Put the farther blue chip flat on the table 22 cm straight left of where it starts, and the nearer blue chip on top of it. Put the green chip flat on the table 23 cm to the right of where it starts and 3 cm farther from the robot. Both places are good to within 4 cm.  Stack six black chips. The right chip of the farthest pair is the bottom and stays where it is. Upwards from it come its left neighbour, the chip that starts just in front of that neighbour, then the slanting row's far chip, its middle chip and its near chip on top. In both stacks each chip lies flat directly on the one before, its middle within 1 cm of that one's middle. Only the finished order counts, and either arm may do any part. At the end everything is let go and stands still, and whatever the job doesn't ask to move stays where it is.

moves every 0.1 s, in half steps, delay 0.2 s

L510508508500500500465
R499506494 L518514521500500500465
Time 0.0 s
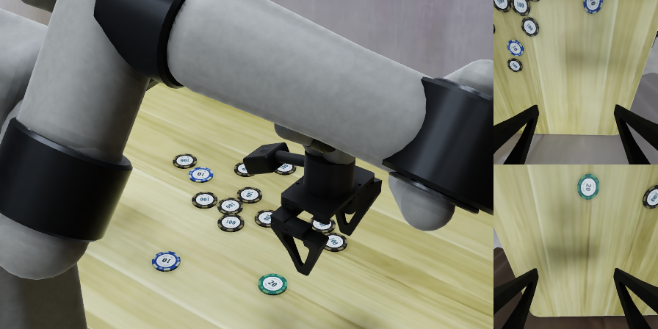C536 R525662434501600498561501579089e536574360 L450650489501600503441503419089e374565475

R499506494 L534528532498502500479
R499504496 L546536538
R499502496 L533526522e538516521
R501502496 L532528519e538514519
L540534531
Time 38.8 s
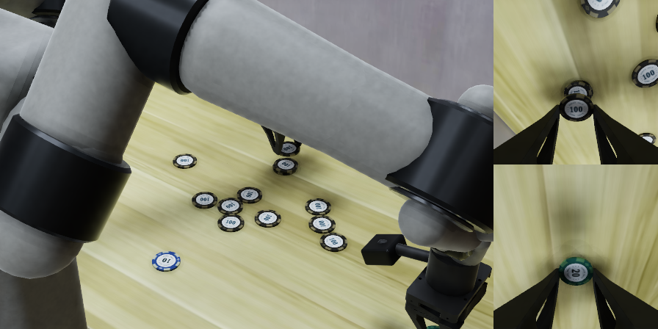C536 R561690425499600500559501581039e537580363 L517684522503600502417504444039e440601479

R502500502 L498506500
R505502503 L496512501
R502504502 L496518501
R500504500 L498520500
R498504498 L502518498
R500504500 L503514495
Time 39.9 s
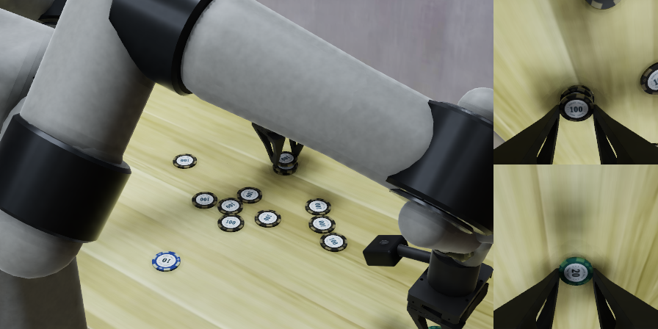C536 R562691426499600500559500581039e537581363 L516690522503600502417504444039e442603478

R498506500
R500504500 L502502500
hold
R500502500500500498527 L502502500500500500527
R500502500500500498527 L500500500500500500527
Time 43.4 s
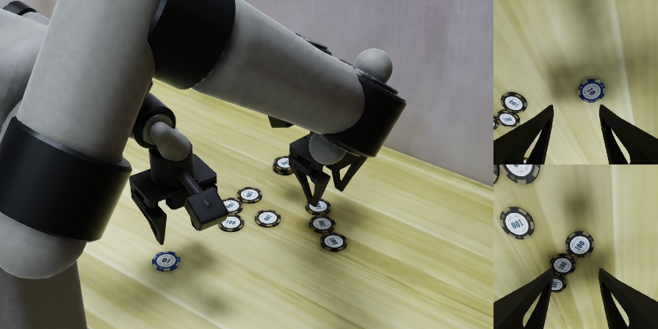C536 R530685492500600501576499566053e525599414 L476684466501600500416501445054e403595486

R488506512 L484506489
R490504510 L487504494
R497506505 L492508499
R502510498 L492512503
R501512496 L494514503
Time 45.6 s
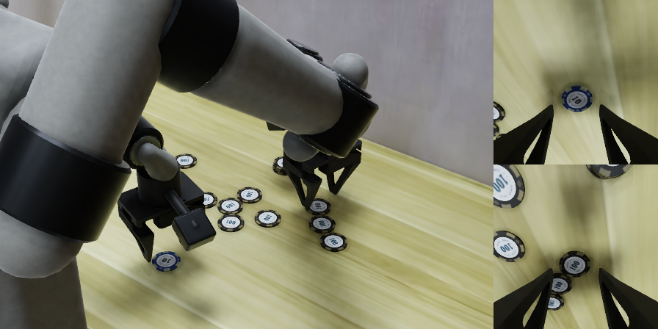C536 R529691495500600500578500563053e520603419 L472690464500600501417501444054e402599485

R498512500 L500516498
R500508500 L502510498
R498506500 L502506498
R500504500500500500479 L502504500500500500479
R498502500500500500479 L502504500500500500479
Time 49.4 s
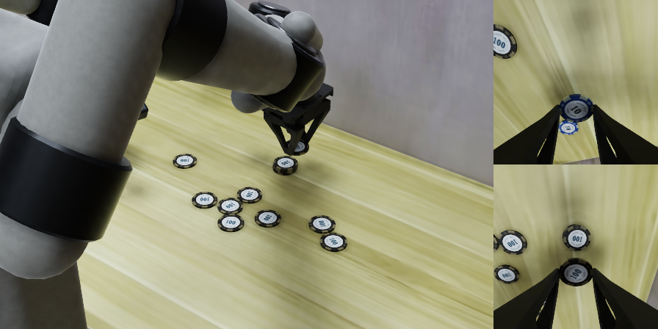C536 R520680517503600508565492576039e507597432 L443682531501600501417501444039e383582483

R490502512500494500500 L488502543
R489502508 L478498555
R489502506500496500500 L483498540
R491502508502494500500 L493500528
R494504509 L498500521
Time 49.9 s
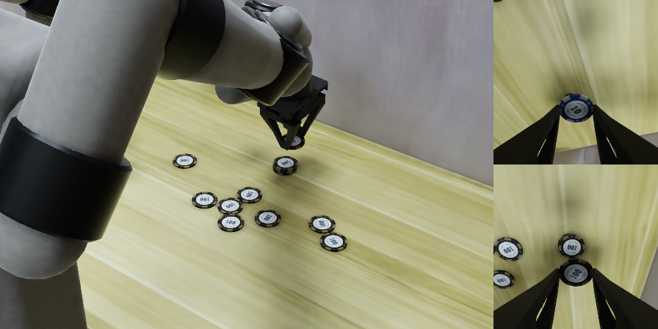C536 R519680520504600509562491578039e504597435 L438682542500600501417501444039e385585485

R496504509500496500500 L496498521
R493502507 L495498517
R489500506 L498498513
R492504503 L501500506
R498510500 L502502502
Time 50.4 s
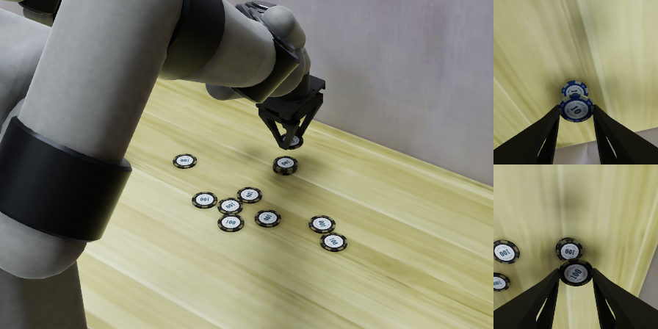C536 R518681522504599510560490580039e502597436 L437684546501600501417501444039e387587485

R498512498 L504504499
R496512499 L504504501
R494510503 L505504503
R496506503 L505498505
R496502501 L505494505
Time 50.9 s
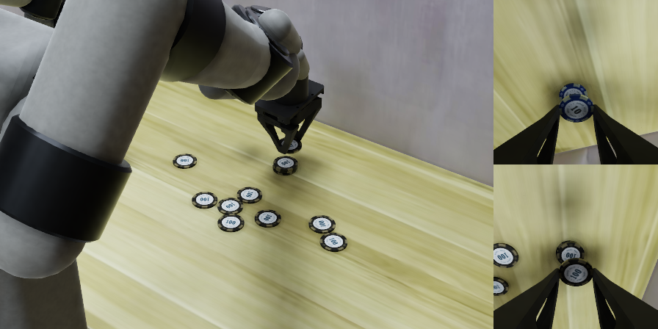C536 R518683522504599509560490580039e500598437 L436686546500600500417500444039e388589486

R496498503 L507492505
R498498502 L505492505
L505492505
L505492505
L505494503
L502496502
hold
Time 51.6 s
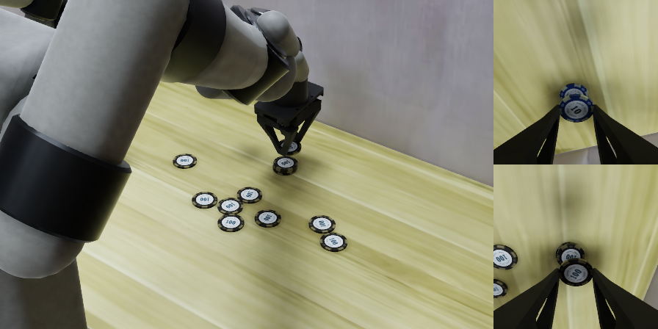C536 R518684522503600509560491580039e500598437 L436686546500600500417500444039e389589486

hold
R496504501 L503504504
R493510497502498500500 L503510504
R493518495 L502516502
R497520494 L500522498
R505518493 L500520498
R507520493 L502514498
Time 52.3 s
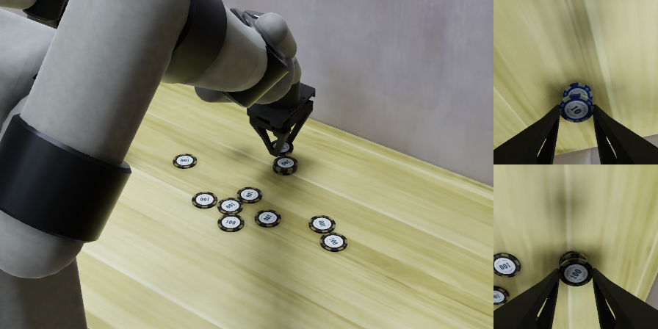C536 R515686522503599511558489581039e499599437 L437688547500600501417500444039e390591486

R501514496 L502512498
R497512496 L502510500
R498510498 L502508500
R499510496 L502508500
R501508496 L502506500
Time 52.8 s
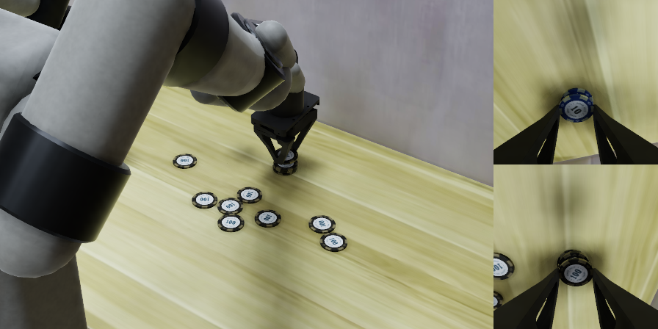C536 R516688522504599511559489580039e499600437 L437691547500600501417500444039e391592486

R501506496 L500506498
R501506496 L500504498
R501506496
R501506496498500500527 L500504500500500500527
R501504496498500500527 L500504498500500500527
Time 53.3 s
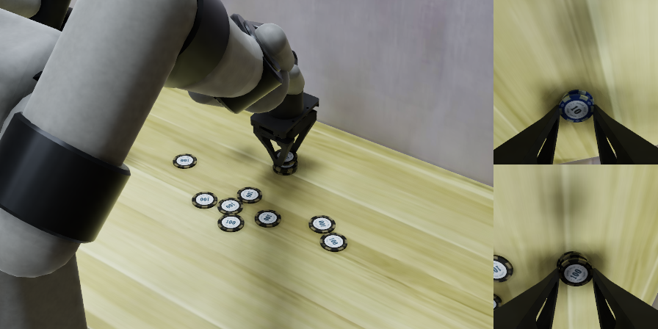C536 R516689522504599511559489580039e498601437 L437691547500600501417500444039e391593486

R500490502500500500517 L500492498500500500518
R501478506 L500480500
R514472485498500500489 L499458494498500500525
R521460468496502501489 L488442492498498502525
R545470445495504497494 L482436479500498502514
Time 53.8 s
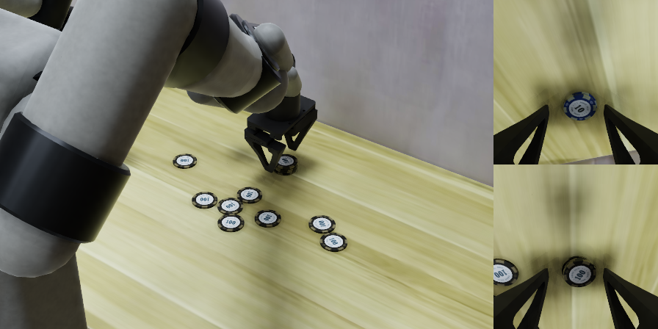C536 R512688521499600509558493581060e501600435 L439688546502600500416501446076e389590486

R560482430497504494500 L478438467
R552492431495504497500 L477448466
R545494433 L480448477
R541492434497502496500 L483444483
R539492434497500496500 L485444484
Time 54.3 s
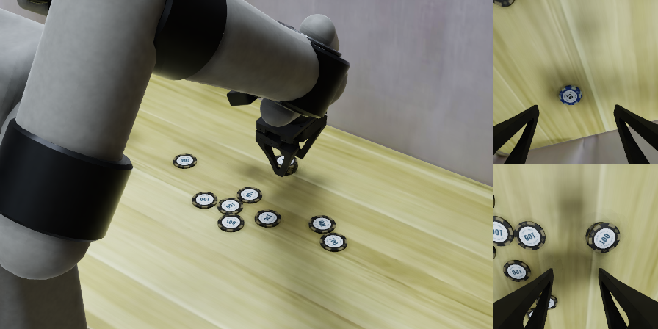C536 R518684506499600506559496581053e516596424 L437674539502600500416502446088e382580483

R541498436496502499500 L484468493
R538502442 L485492497
R532502451 L487498498
R524500463497502496500 L486500499
R519500472 L486498499
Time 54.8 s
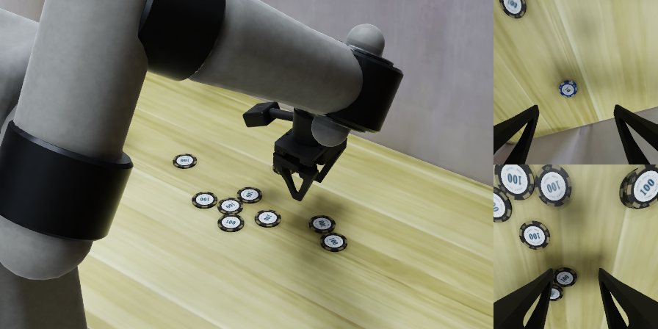C536 R524685491498600503559498581053e525594413 L437667537502600501416502446088e379574481

R516500479498500498500 L490498502
R514502479 L491496504
R515502481498500500500 L492496503
R508500490 L492496503
R506502497 L494496503
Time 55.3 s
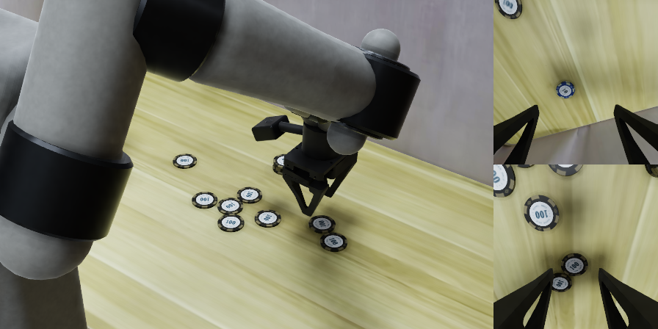C536 R527686486499600501559500581053e528593410 L437667536501600500416501446088e379574481

R502506498 L495496505
R504508499 L495496505
R504510501 L494498503
R506512501 L494498503
R506508499 L494498503
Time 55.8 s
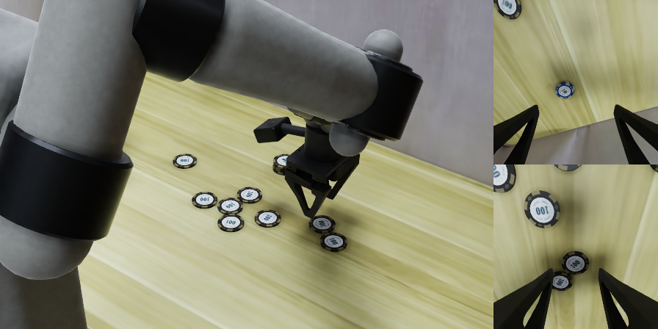C536 R528686485499600501559500581053e528593409 L436668536501600499416500446088e379574481

R500500500 L500500500500500500500
R500500500500500500500 L500500500
hold
L500502500
hold
R502508498 L511502494
R503514495502500498500 L520502486
R504520497 L538504475
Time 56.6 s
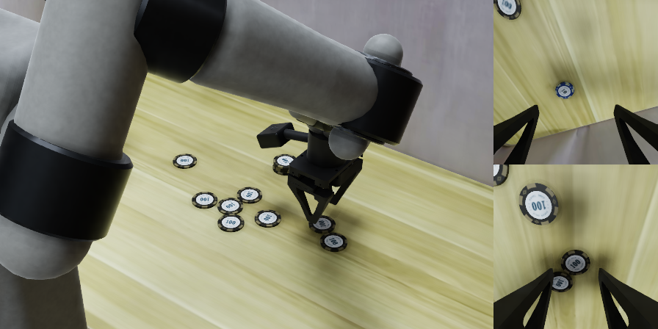C536 R529688484499600500559500580053e528594409 L436668536501600500416500445088e379574481

R504520499 L555504466
R504518499 L566508459
R501514504 L569516453496506499500
R501510506 L561516456496506499500
R501508504 L550514464495506497500
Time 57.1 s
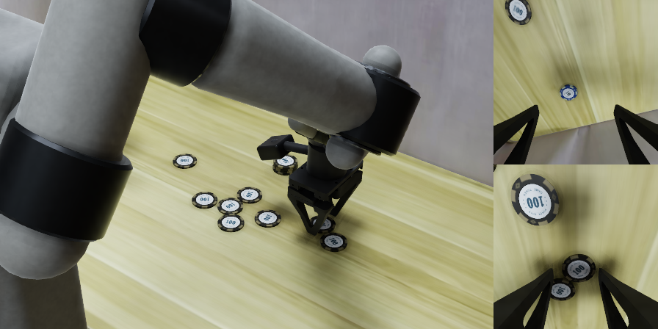C536 R529693483499600500560500580053e528597409 L442667533500600502418501443088e379574481

R501504504500500498480 L541512470497506496500
R501504504500500498480 L539512470498504498500
R501492504502500498490 L536512473498506498500
R502480502500500500494 L531510478495506497500
R499458514504500499494 L525510479496506499500
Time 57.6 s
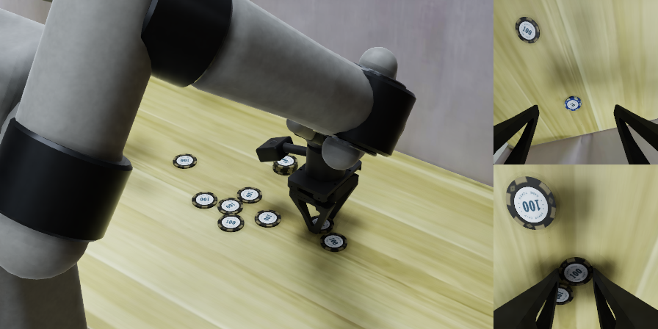C536 R529693484500600500559500580039e527596410 L447667530500600501418501443088e381575482

R496440523506500497494 L523510482498506498500
R493440542507500495504 L523510482498506498500
R490452555506500497500 L523510482497506496500
R483462562506500499500 L519508484
R473470572506498499500 L511506492
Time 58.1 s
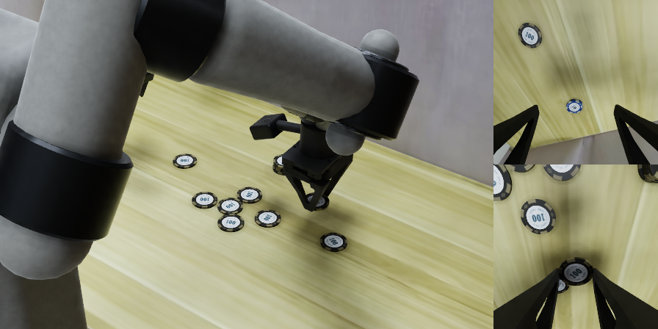C536 R526684490501600503559497580039e526593412 L449667528500600501417501444088e382575482

R475476576506500497500 L507504495
R475482574506500497500 L504502497
R478488549
R476494547504498499500
R483500552
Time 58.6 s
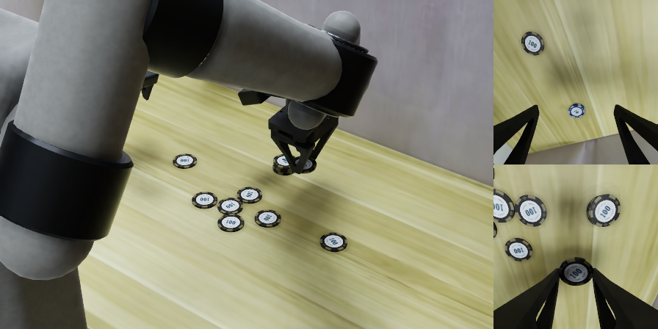C536 R521679506503600508559492580039e518594423 L450668527501600500417501445088e382575482

R478500555504500499500
R469500544
R476504535504498501500
R489506526
R491508520504500499500
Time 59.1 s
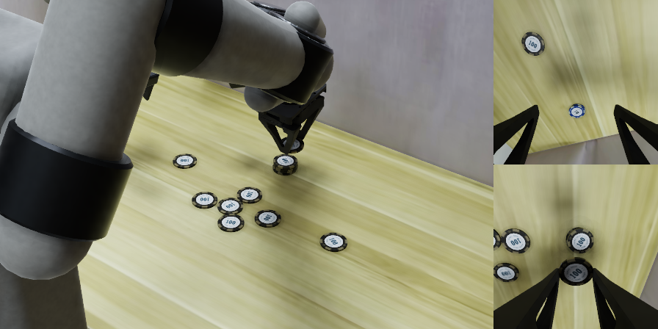C536 R518679518504599511559488580039e509595431 L450668527501600500417501445088e382575482

R491506518
R491502516
R496504509
R499508504
R500512502
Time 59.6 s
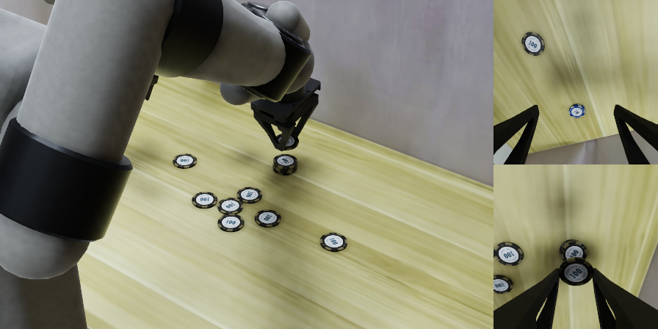C536 R516681521505599513559487580039e504596434 L450668527501600500417501445088e382575482

R502512502
R500510502
R499504504
hold
R501498504
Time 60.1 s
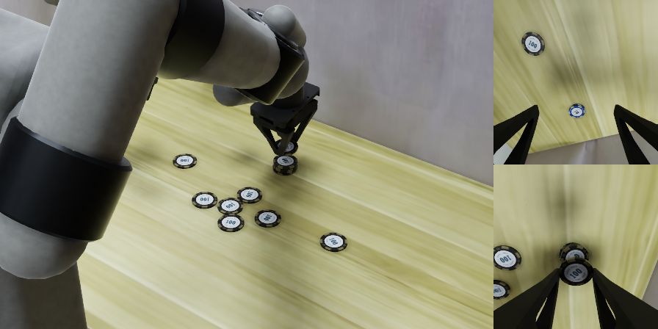C536 R516683521504599512559487580039e503597435 L450668527501600500417501445088e382575482

hold
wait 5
R500504500
R502510500
R500516500
R498518498
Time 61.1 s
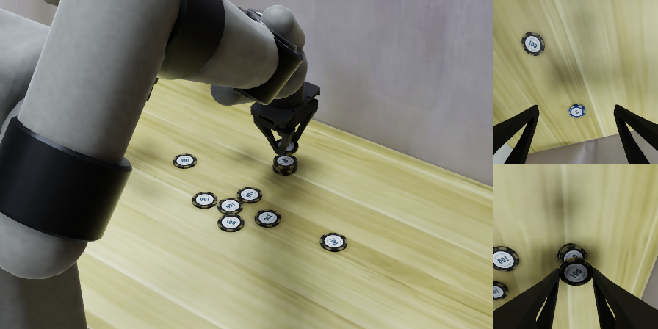C536 R517684521505599513559487580039e502597435 L450668527501600500417501445088e382575482

R494516499
R496512501
R498510500
R498510500
R496508499
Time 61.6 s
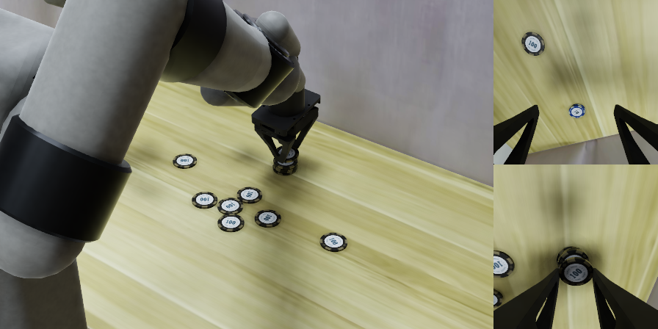C536 R517687521505599513559487580039e500599436 L450668527501600500417501445088e382575482

R496506499
hold
hold
hold
R500502500
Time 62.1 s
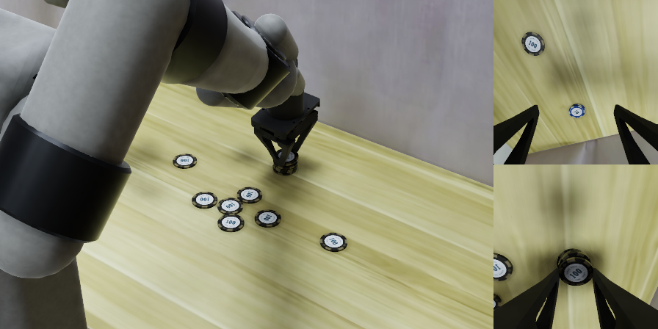C536 R517688521505599513559487580039e500599436 L450668527501600500417501445088e382575482

R500502500502500500527
R498502500502500500527
R501488504500500500518
R505478505
R513474481496500501489
R517470460496500501489
